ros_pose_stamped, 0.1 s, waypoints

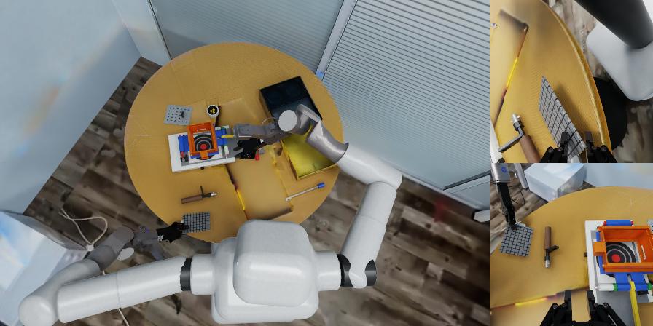R 401 70 243, -12 70 -71, 99 16 -1, 18. L 151 290 32, 21 -68 -70, -65 44 -62, 20. Camera 38 52 1227, 31 -1 -95, -2 -100 0
right_pose: {position: {x: 0.4014, y: 0.0701, z: 0.2427}, orientation: {x: -0.601, y: -0.701, z: -0.247, w: 0.294}}
right_gripper: {position: 0.0185}
left_pose: {position: {x: 0.1506, y: 0.2900, z: 0.0319}, orientation: {x: 0.366, y: -0.846, z: 0.385, w: 0.043}}
left_gripper: {position: 0.0201}

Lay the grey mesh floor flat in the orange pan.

right_pose: {position: {x: 0.4015, y: 0.0701, z: 0.2426}, orientation: {x: -0.603, y: -0.702, z: -0.245, w: 0.289}}
right_gripper: {position: 0.0175}
left_pose: {position: {x: 0.1484, y: 0.2889, z: 0.0301}, orientation: {x: 0.362, y: -0.848, z: 0.384, w: 0.042}}
left_gripper: {position: 0.0000}
